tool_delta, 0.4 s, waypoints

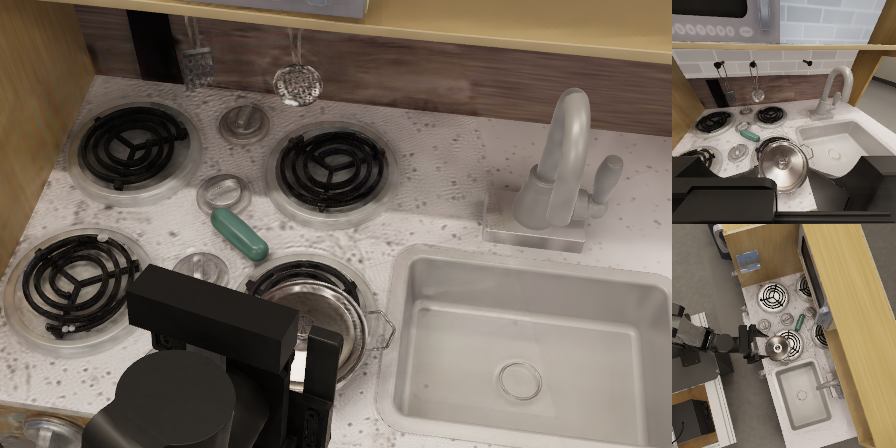R -41 550 290, 34 29 90, 94 -2 -35, 73. Camera 645, 0 80 59, 100 0 0

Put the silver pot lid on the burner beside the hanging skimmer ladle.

R502500505501499501495
